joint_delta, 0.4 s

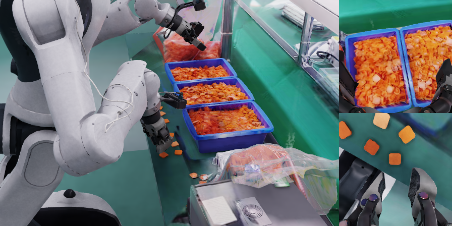R joints -65 -43 28 -128 -58 36 75, 250 -112 49, 25 16 -95, 55 -84 0, 37. L joints 89 -83 -94 -126 79 -6 -63, 460 262 214, 81 -7 -58, -11 -99 -3, 121. Camera 107 -1176 787, 14 85 -51, 99 -16 0

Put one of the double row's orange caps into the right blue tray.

R506496481510503508486499
